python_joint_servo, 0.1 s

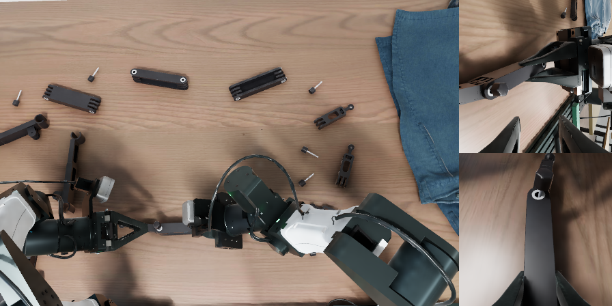R joints 49 106 37 24 -34 -29, 190 101 29, -2 81 -59, 100 2 0, 19. L joints 31 90 38 -70 53 49, 175 200 103, 15 -85 -50, -9 -52 85, 28. Camera 30 19 907, 34 1 -94, -2 -100 -2
right.servo_j([0.854, 1.848, 0.637, 0.427, -0.588, -0.509])
right.gripper.move(0.019)
left.servo_j([0.536, 1.573, 0.656, -1.228, 0.924, 0.861])
left.gripper.move(0.028)

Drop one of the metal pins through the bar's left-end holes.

right.gripper.move(0.006)
left.servo_j([0.467, 1.567, 0.716, -1.242, 0.846, 0.639])
